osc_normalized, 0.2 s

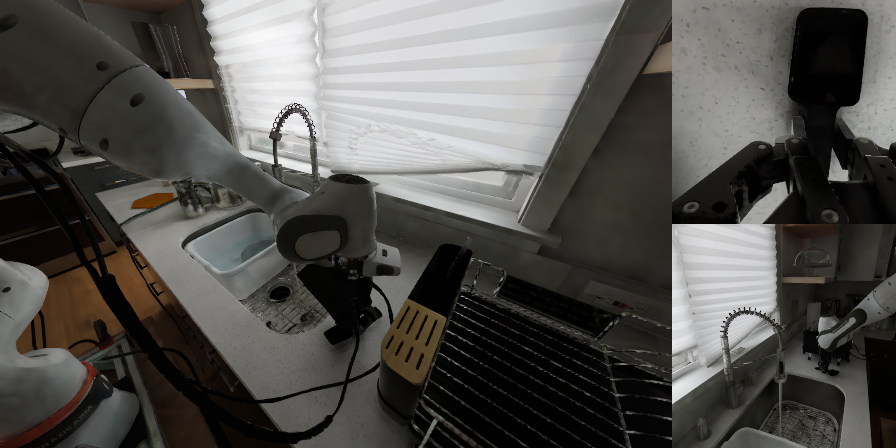R 471 -323 15, -3 -11 -99, 25 96 -12, 21. Camera 209 -497 479, 64 57 -52, 66 -75 -2

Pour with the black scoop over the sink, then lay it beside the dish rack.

[0.002, 0.001, -0.001, 0.000, 0.000, 0.000, 1.00]
